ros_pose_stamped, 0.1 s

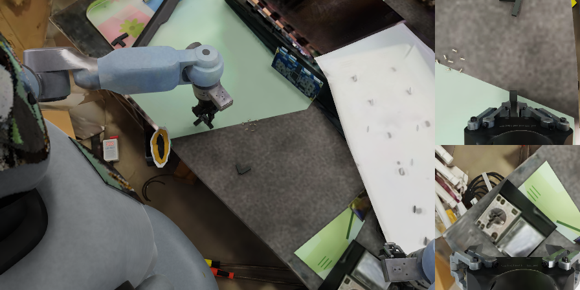R 459 -420 141, 0 0 -100, 62 78 0, 103. L 448 220 45, 0 0 -100, -100 9 0, 12. Camera 105 -222 1100, 27 31 -91, 76 -65 0
right_pose: {position: {x: 0.4592, y: -0.4202, z: 0.1410}, orientation: {x: -0.330, y: -0.944, z: -0.001, w: 0.000}}
right_gripper: {position: 0.1025}
left_pose: {position: {x: 0.4475, y: 0.2198, z: 0.0448}, orientation: {x: -0.674, y: 0.738, z: 0.000, w: 0.001}}
left_gripper: {position: 0.0120}

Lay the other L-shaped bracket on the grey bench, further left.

right_pose: {position: {x: 0.4592, y: -0.4199, z: 0.1408}, orientation: {x: -0.331, y: -0.944, z: -0.001, w: 0.000}}
right_gripper: {position: 0.1034}
left_pose: {position: {x: 0.4426, y: 0.1838, z: 0.0326}, orientation: {x: -0.666, y: 0.746, z: 0.000, w: 0.001}}
left_gripper: {position: 0.0000}
